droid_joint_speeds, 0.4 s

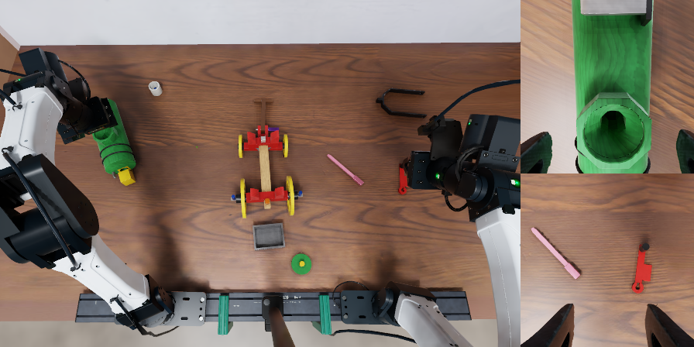R joints -11 67 58 -51 -5 -9, 284 -296 206, 51 -1 -86, -2 -100 0, 40. L joints 25 117 95 -53 0 -1, 417 431 127, 26 11 -96, 40 -92 0, 76. Camera 56 27 794, 34 0 -94, 0 -100 0

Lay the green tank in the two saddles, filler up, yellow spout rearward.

[0.00, 0.00, 0.00, 0.00, 0.00, 0.00, 0.57, 0.01, 0.03, -0.05, 0.10, -0.01, -0.01, 0.17]
